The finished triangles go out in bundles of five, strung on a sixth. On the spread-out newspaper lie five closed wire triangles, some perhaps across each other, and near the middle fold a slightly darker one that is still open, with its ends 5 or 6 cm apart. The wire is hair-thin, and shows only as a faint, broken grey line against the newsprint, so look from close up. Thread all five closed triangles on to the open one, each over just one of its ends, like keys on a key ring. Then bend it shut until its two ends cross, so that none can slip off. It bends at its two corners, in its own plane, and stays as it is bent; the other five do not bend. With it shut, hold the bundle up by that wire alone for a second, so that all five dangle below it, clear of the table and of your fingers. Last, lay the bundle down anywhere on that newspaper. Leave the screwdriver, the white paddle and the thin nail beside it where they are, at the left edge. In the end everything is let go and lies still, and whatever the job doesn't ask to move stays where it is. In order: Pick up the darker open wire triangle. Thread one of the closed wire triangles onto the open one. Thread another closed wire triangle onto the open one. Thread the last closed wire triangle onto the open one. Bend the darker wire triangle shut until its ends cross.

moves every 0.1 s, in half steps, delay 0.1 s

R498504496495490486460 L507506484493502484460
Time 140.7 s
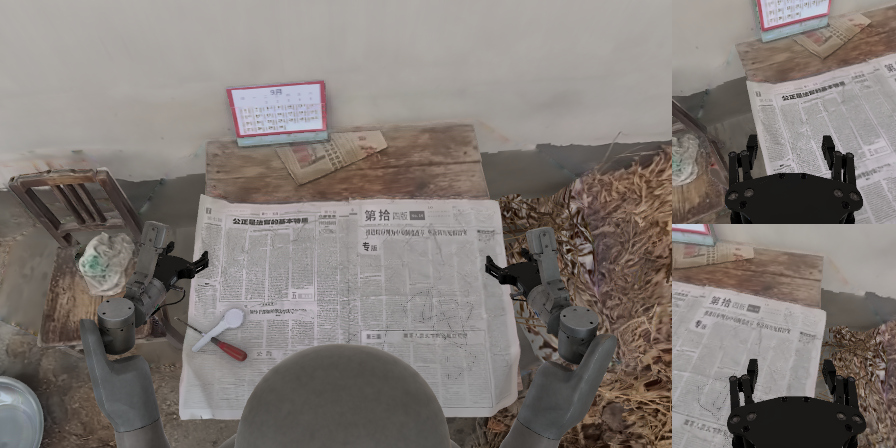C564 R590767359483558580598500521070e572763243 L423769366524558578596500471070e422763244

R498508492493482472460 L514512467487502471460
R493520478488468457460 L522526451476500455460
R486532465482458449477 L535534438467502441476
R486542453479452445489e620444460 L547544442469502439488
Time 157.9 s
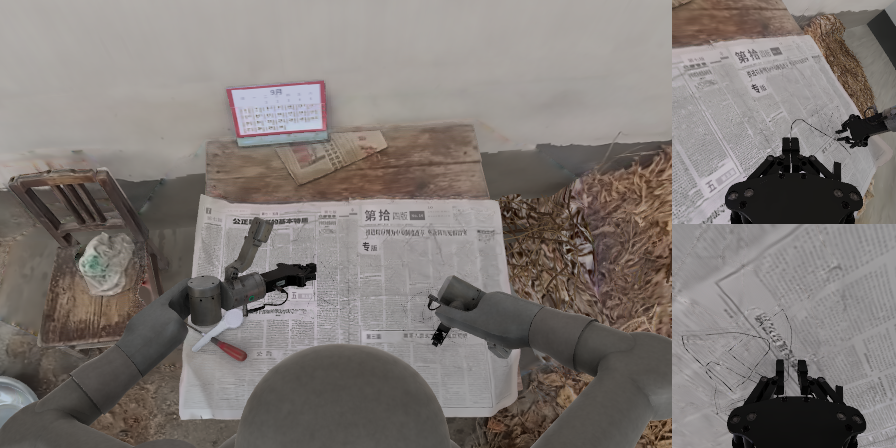C564 R562822333500600499445500416015e609709290 L489781360576548544566446447001e388730274

R500508504
R500512500
R500510498
R500510498e492492510
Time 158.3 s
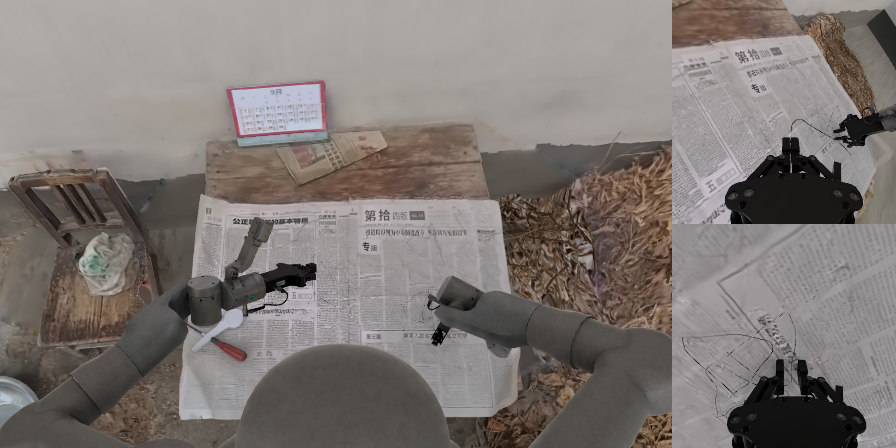C564 R562823334500600500445500416015e608709291 L489781360576548544566446447001e388730274

R500512500e491492512
R500500500
R500500500
hold
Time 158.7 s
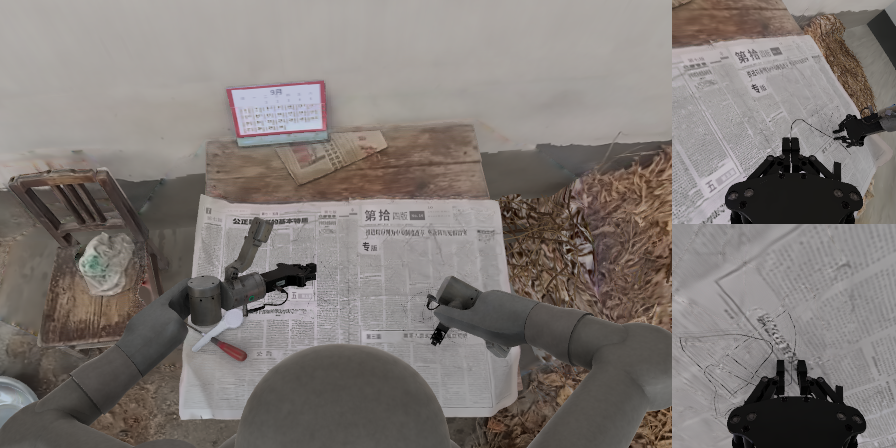C564 R562824334500600500445500416014e607708293 L489781360576548544566446447001e388730274

hold
R502506498500502500495
R504510498500502500495
R504512496500502500494
R502512494498500500495
R500510492498500502495e494496506
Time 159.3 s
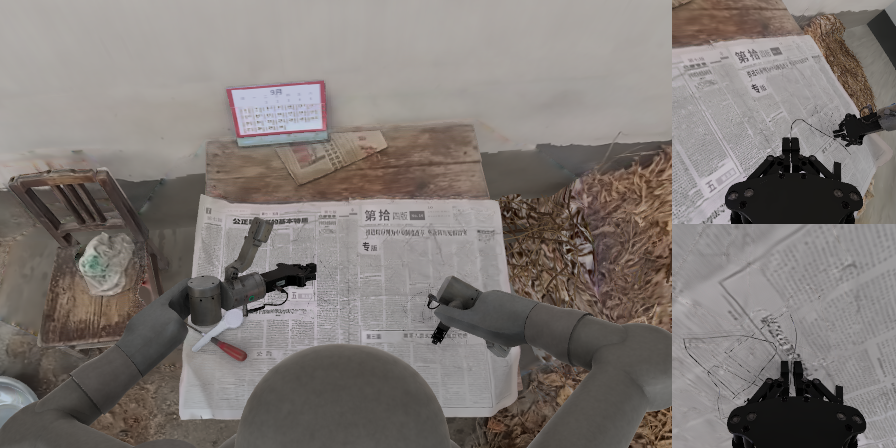C564 R562824335500600501445501417003e607708293 L489781360576548544566446447001e388730274

R497508488
R497458488
R497410488
R500428506502500500505
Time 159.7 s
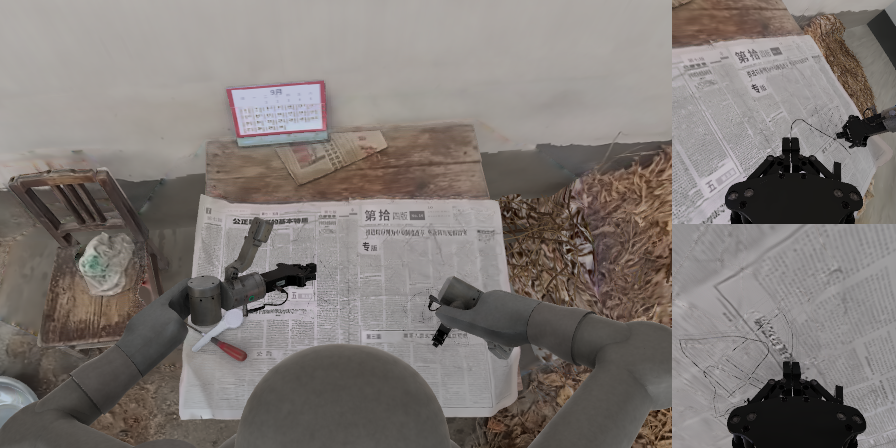C564 R562819333500600499445499416001e608705292 L489781360576548544566446447001e388730274

R498472510
hold
hold
hold
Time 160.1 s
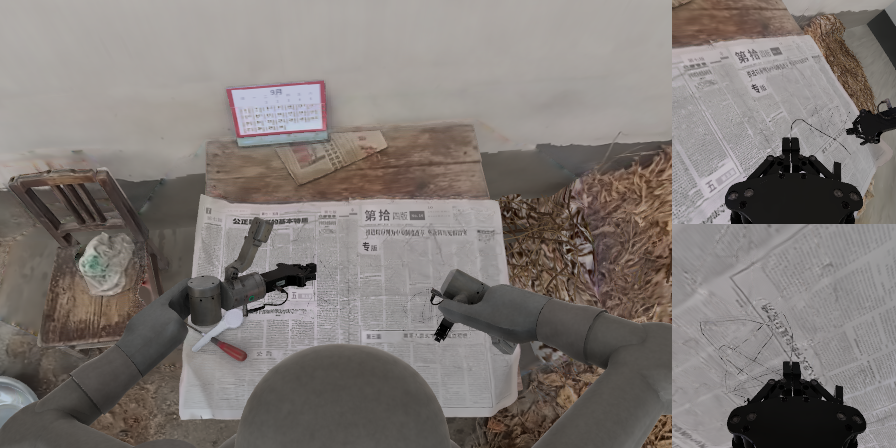C564 R562813333500600500445500416001e611701290 L489781360576548544566446447001e388730274

R484478501506506508490
R468456500513510515500
R436438497517514523500
R410430494521518529500e528496463
R396430493524518533500e523500469
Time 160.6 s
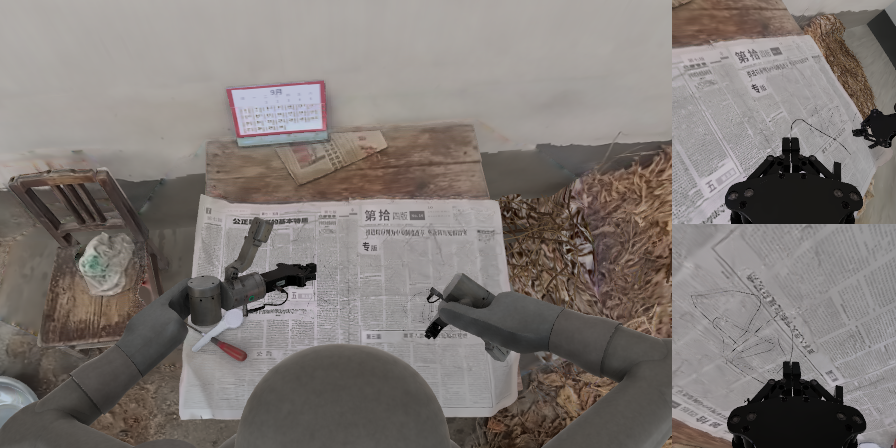C564 R552804334488599511438501422001e616701285 L489781360576548544566446447001e388730274

R398430495524516533500
R394434495522516535500
R394438493520516535500
R391442491518514535500
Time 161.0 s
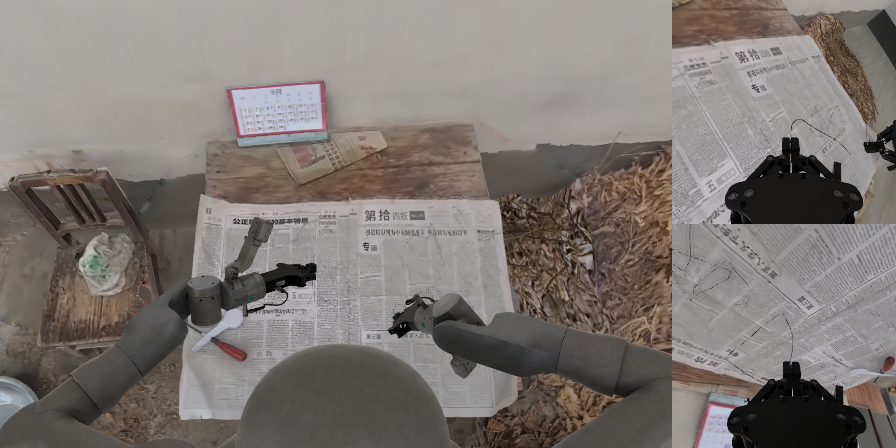C564 R530789334467589531428497431001e618702281 L489781360576548544566446447001e388730274

R390444493516514535500
R386450495516512537500
R384454498516512537500e469558520
R410474500509508528500e469556516
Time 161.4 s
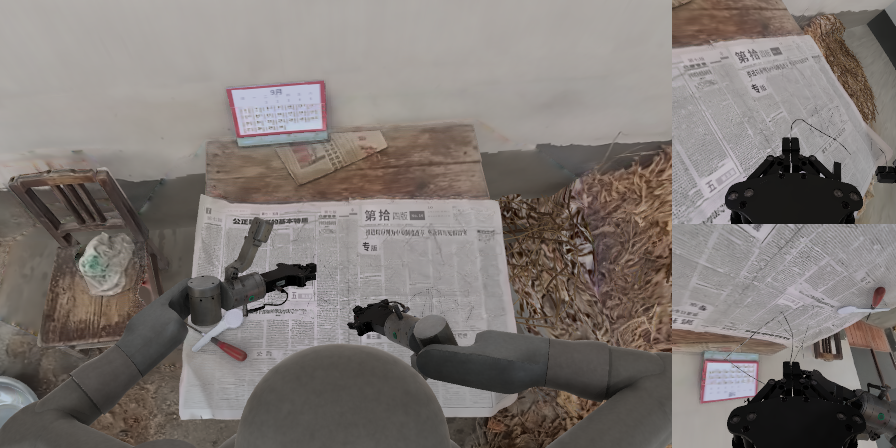C564 R508777335450573547422487438001e616708283 L489781360576548544566446447001e388730274

R434492499505504522500
R470500503503504512500
R490504498
hold
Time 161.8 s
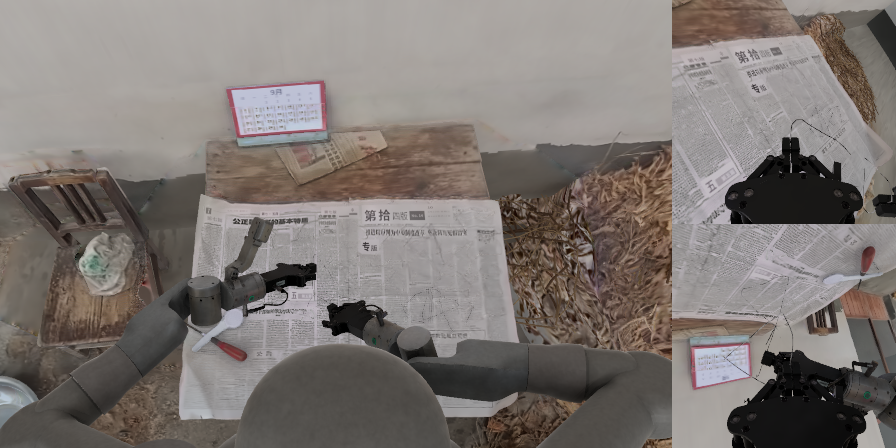C564 R498775335443564551423479440001e611715285 L489781360576548544566446447001e388730274

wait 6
R498506502
R496512504
R481522517
R465530528
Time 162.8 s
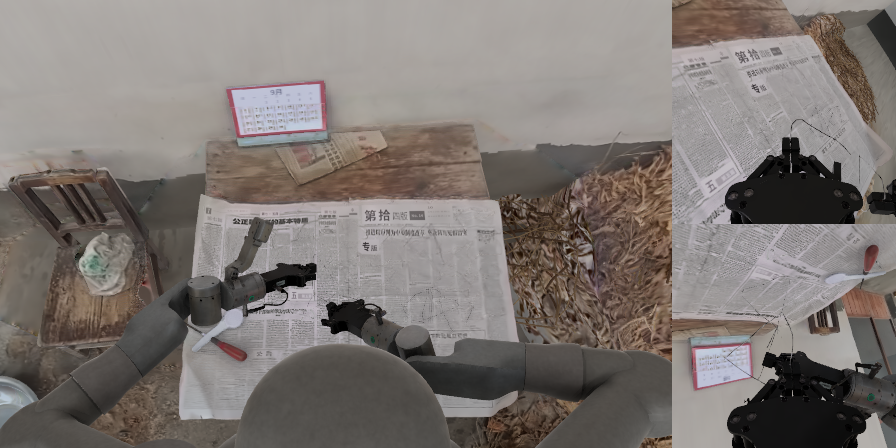C564 R497776337443564552422479441001e610717286 L489781360576548544566446447001e388730274

R463534530
R467534528
R477530521
R481522515
